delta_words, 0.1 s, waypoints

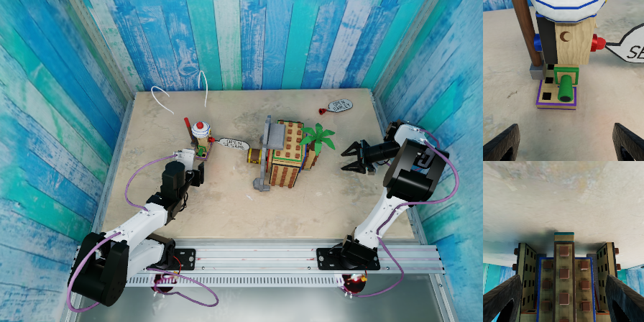R 361 862 482, -71 69 12, -16 0 -99, 57. L -195 836 468, 16 46 87, 98 1 -19, 69. Camera 943, -2 87 49, 100 2 0

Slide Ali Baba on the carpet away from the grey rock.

R right 0 tipaway 0 open 1 L left 3 up 6 near 17 tipnear 8 ccw 1 tipleft 1 open 1
